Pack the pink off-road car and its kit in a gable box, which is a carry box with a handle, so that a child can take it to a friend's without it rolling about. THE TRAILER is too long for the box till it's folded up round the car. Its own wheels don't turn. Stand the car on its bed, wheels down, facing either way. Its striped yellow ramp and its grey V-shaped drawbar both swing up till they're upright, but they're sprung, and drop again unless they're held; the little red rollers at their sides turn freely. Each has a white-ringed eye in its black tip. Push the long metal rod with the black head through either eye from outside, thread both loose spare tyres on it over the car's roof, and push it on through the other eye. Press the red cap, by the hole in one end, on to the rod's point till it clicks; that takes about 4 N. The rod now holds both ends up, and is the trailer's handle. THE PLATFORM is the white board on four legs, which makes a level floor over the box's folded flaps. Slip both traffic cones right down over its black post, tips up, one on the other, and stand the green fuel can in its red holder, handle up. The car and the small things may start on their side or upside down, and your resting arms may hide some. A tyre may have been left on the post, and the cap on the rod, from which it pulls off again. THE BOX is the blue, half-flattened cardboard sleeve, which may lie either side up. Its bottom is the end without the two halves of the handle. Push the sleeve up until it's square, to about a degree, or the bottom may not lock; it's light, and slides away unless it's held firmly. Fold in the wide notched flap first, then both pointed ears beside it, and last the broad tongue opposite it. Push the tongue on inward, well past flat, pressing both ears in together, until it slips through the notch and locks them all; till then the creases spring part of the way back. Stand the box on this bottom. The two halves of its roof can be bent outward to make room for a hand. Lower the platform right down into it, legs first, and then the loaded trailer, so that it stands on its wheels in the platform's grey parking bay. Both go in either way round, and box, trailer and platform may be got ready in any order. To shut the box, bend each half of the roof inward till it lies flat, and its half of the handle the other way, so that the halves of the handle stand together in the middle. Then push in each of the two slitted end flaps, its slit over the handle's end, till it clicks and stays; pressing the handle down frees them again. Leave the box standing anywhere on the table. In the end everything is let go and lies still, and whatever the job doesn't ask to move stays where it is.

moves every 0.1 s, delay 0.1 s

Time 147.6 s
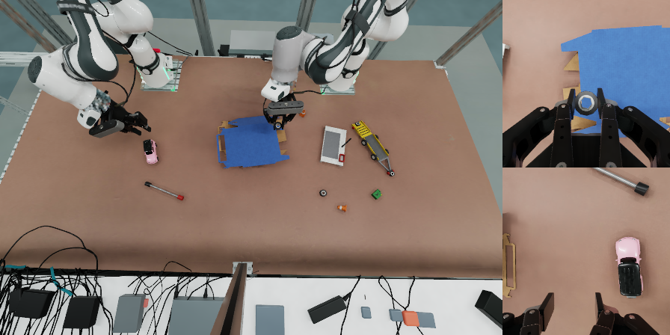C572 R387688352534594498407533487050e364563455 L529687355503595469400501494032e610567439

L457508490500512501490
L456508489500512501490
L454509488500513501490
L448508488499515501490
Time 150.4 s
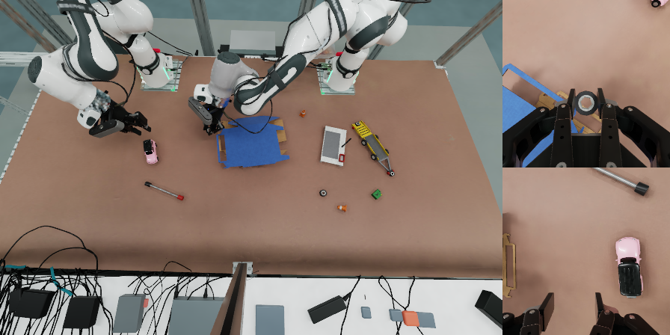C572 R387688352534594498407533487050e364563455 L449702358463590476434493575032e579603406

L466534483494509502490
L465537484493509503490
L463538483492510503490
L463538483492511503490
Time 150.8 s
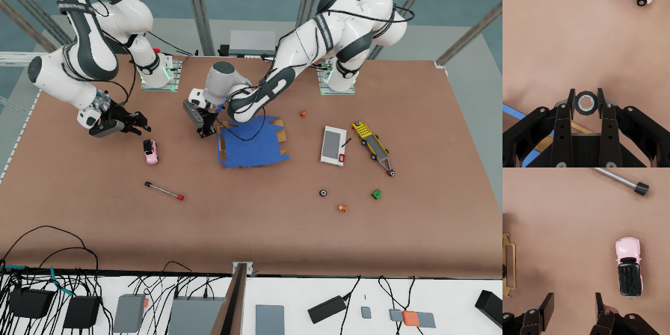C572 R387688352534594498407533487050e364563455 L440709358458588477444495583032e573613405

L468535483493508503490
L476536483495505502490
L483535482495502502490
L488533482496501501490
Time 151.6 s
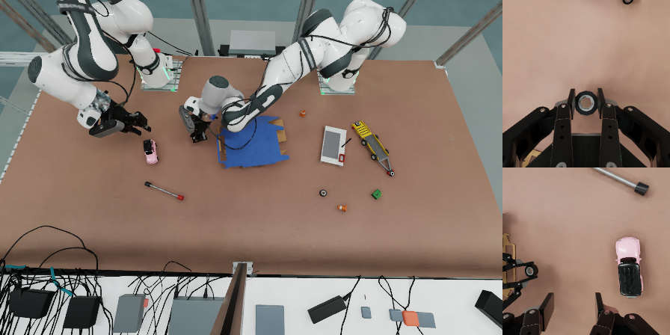C572 R387688352534594498407533487050e364563455 L428721358452585478455497589032e566629405

L496524484497499500490
L497524484497499500490
L498524484497499500490
L500521485497498500490
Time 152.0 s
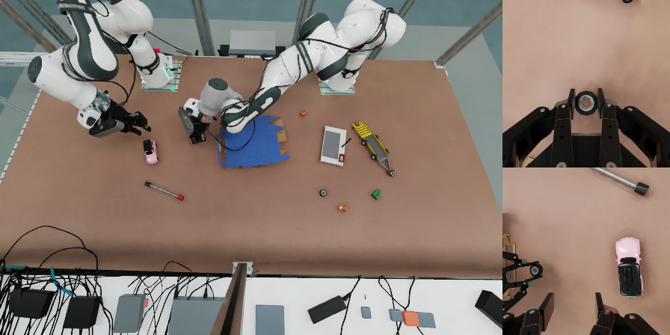C572 R387688352534594498407533487050e364563455 L427724358451585478456498590032e565633406

L500519486497498500490
L501516486497498500490
L502515485497498500490
L502515485497498500490
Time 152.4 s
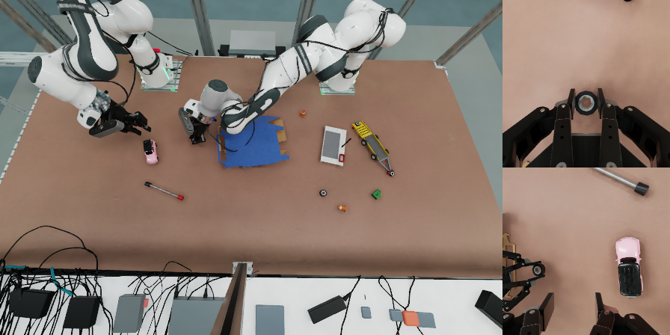C572 R387688352534594498407533487050e364563455 L426725358451584478456498590032e564635406

L503515485497498500490
L502514487
L500509491
L499504495
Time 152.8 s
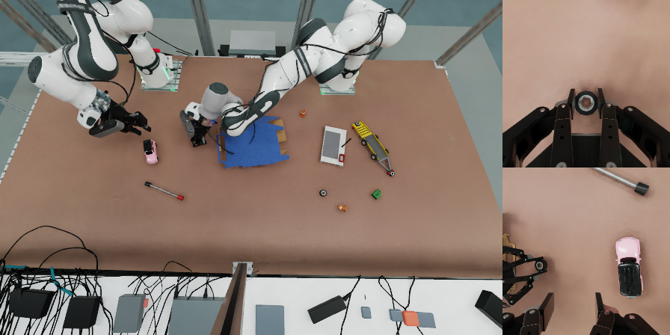C572 R387688352534594498407533487050e364563455 L427728355452584476456500590032e564637406

L498498498
L498496501
L499495502
L501497502
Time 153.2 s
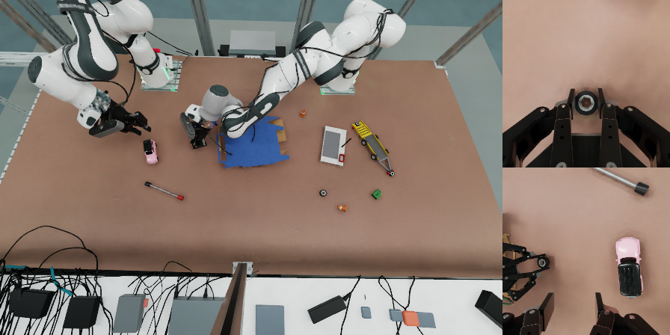C572 R387688352534594498407533487050e364563455 L426729354451583475454500589032e564639406

L502499502
L503500501
L503500501
L503500501
L503500501
L503500501
L502504501
L502507501
L501511501
L499514501
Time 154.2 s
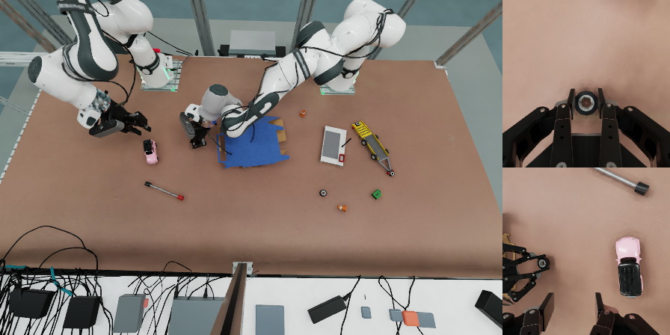C572 R387688352534594498407533487050e364563455 L426729354451584475454500589032e564639406

L499513501
L498511500
L497508499
L496505499
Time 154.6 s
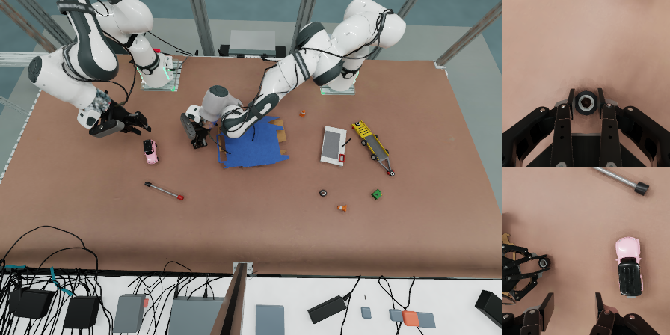C572 R387688352534594498407533487050e364563455 L427731355452584475454500589032e564640406

L496504498
L496504498
L496504498
L496503498
L497502499
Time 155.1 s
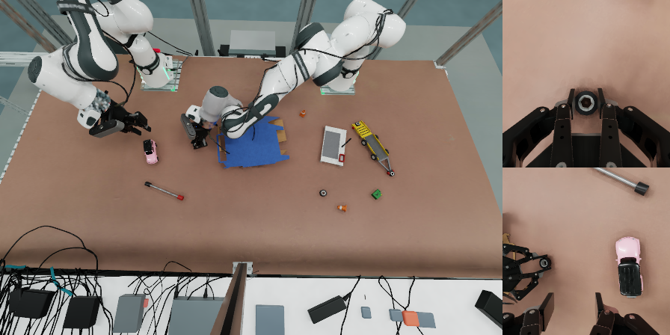C572 R387688352534594498407533487050e364563455 L427732354452584475454500589032e563641406

L498501499
hold
L500500500500501500520
L501500500500501500520
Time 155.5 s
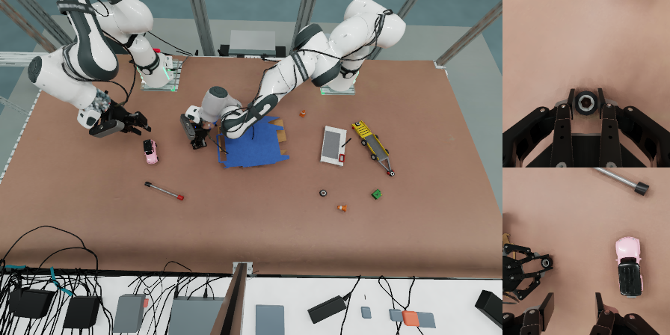C572 R387688352534594498407533487050e364563455 L426732354452584475454500589032e563642407

L501500500500501500520
L501500500501501500512
hold
hold
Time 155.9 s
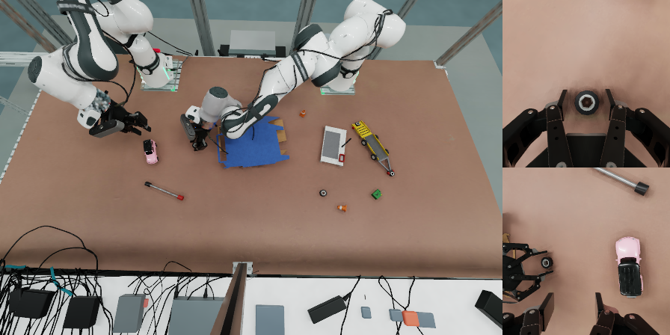C572 R387688352534594498407533487050e364563455 L426733354452584475454501589052e563643407

hold
hold
hold
hold
L500499502
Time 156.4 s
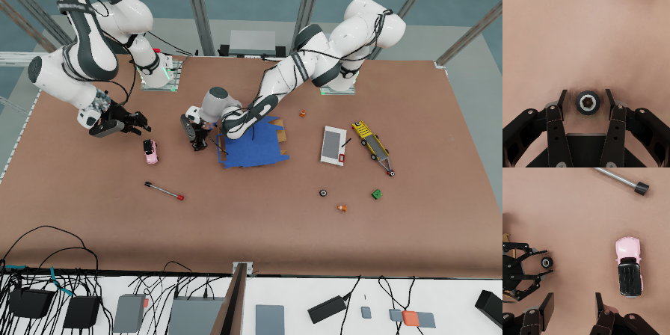C572 R387688352534594498407533487050e364563455 L426733354452584475455501589052e563642407

L503486504
L508472506
L522459502
L538449497
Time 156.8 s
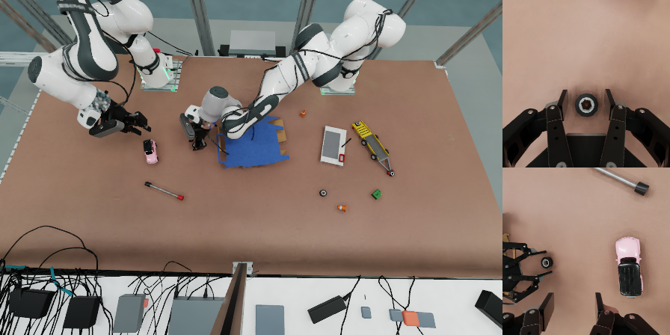C572 R387688352534594498407533487050e364563455 L425729354450583476455499589052e564640406

L556444491500501496500
L569444487500500496500
L560462494501500495500
L564467496501501495500
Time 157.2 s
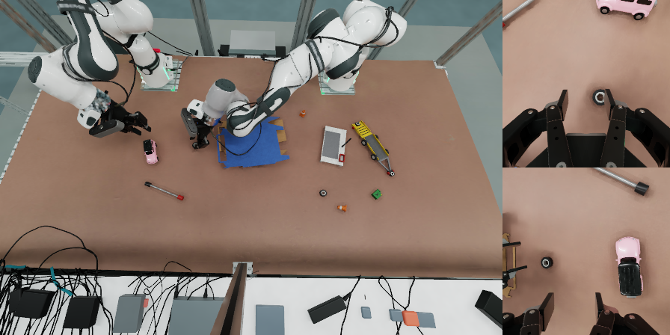C572 R387688352534594498407533487050e364563455 L434712348448582475455499589052e572624401

L566469498501502495500
L564472498501502496500
L564475496501502497500
L563478496500502497500
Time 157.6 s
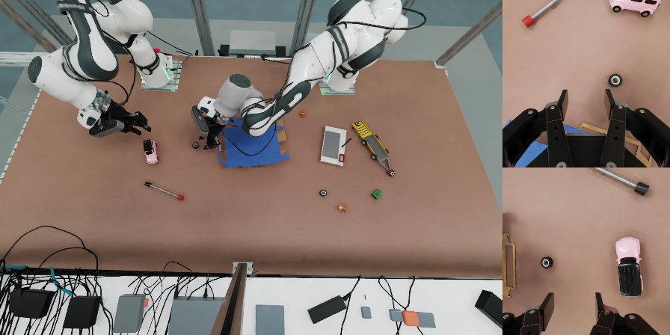C572 R387688352534594498407533487050e364563455 L448702343449582476457499590052e583610397

L551487501500501496500
L550491501500501496500
L550492500501501496500
L553492497501501497500
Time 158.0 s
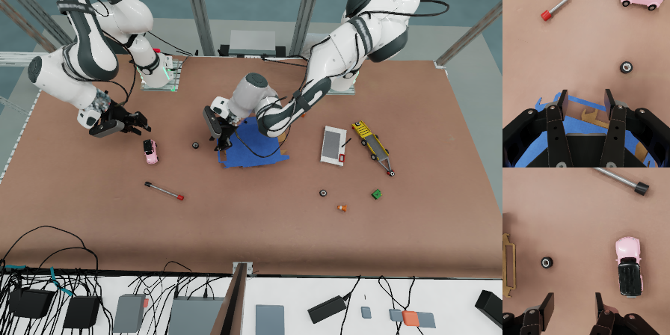C572 R387688352534594498407533487050e364563455 L460696338449583477458499591052e594602396

L547493498
L550496496
L552498497500501497500
L555499496500501497500
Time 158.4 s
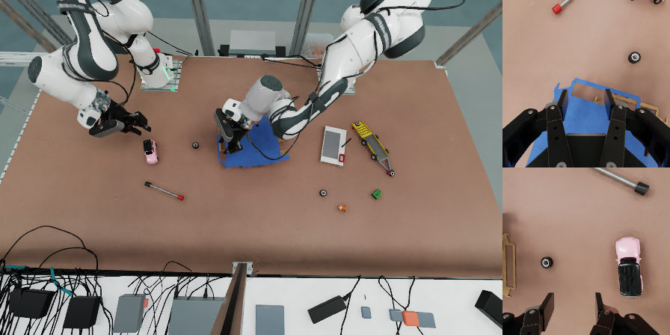C572 R387688352534594498407533487050e364563455 L471694334448583478459499591052e602598395

L547500499500501497500
L549501498
L550502498500500497500
L554502497500500497500
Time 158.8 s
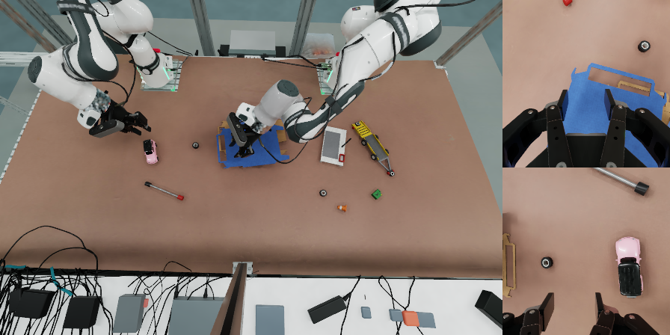C572 R387688352534594498407533487050e364563455 L482693330448583479460499592052e610595394

L547502499500500497500
L549502498500500497500
L549502498500501497500
L553502497500501497500
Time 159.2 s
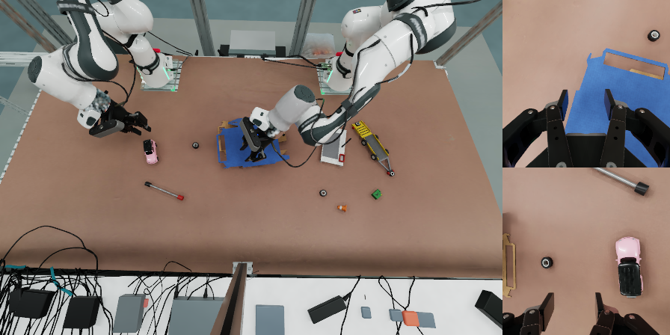C572 R387688352534594498407533487050e364563455 L494693325448583479461499592052e619594393

L545503500500500497500
L546503500500500497500
L547504500500500497500
L550503499500501497500
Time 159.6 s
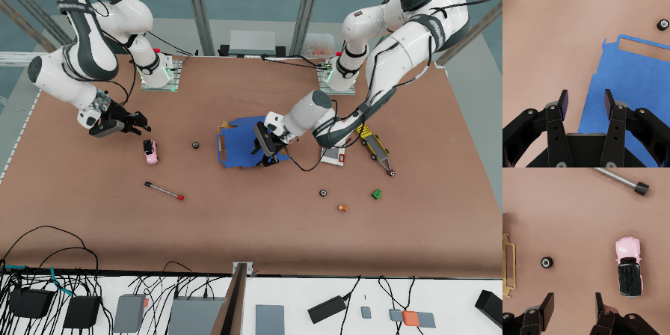C572 R387688352534594498407533487050e364563455 L506693320447582479462499592052e627593393

L543504501501500496500
L545505500501500496500
L545506500501501496500
L549507499502501496500
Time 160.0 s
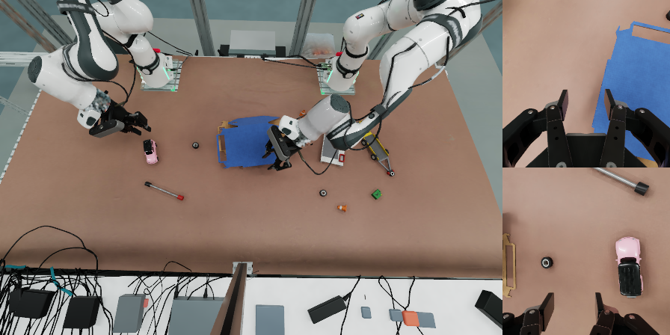C572 R387688352534594498407533487050e364563455 L517692316447582478462500593052e635592395

L541507502502501497500
L541508502503501497500
L541509502503501498500
L543510500503502498500
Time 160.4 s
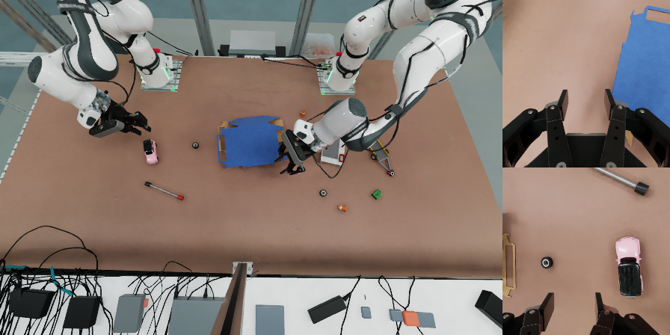C572 R387688352534594498407533487050e364563455 L530691311448583478463502593052e643592396

L535510502503502499500
L536511502503502499505
L537513502504502499505
L540514500504502499500
